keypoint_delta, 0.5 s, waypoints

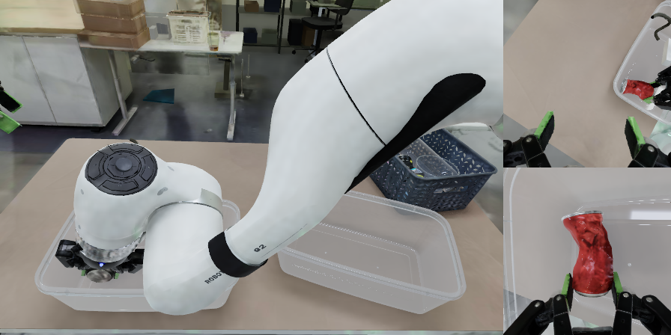R -260 507 328, -39 89 22, 92 36 15, 50. L -407 275 476, 47 87 18, 49 -8 -87, 83. Camera 545, 3 61 79, 100 -4 0

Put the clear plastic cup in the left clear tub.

R500503500490497498511505501 L500500500500500500500500500
